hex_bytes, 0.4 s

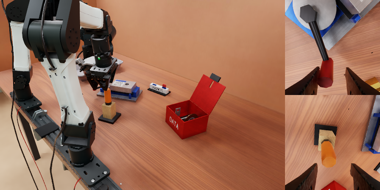R -136 362 721, 3 99 17, 26 -17 95, 49. L -230 454 887, 1 100 1, 42 0 -91, 35. Camera 521, 0 50 87, 100 0 0

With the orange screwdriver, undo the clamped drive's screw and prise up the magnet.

80080080080080080078F7EC7FB80E8097F27F9A19
